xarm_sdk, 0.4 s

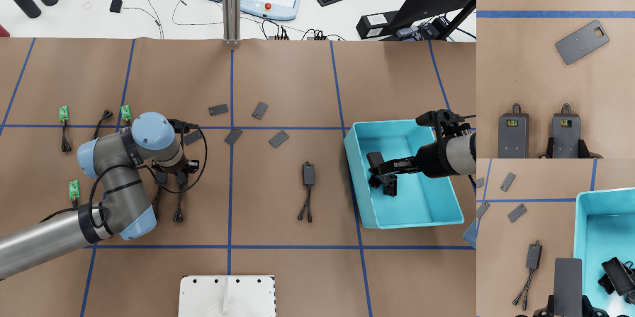R 383 -406 176, 10 32 -94, 12 -95 -30, 38. L 427 149 27, 1 0 -100, -3 -100 0, 34. Camera 193 -21 796, 34 -1 -94, -1 -100 1
right.set_servo_cartesian([383.1, -405.5, 175.7, -162.2, -7.9, 4.8])
right.set_gripper_position(365)
left.set_servo_cartesian([426.7, 149.3, 26.7, 180.0, -0.3, -1.7])
left.set_gripper_position(327)

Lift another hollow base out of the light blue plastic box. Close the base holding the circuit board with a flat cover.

right.set_servo_cartesian([383.2, -405.5, 175.9, -162.1, -7.9, 4.8])
right.set_gripper_position(1)
left.set_gripper_position(473)
